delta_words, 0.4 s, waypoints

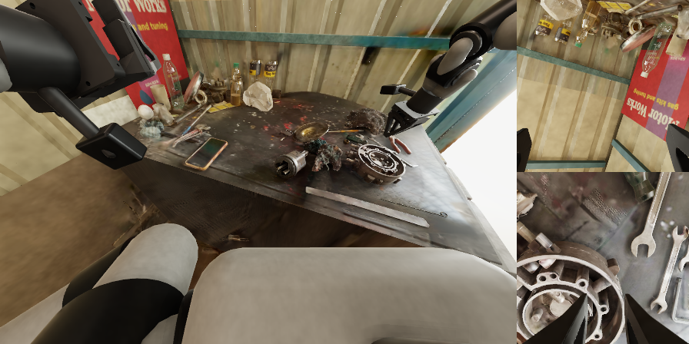R 417 259 430, -6 97 22, 93 -2 36, 25. L -187 58 253, 2 34 94, -94 32 -10, 89. Base. Camera 373, 0 71 70, 100 0 0

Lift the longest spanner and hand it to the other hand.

R right 35 down 36 away 60 cw 14 tipleft 1 open 1
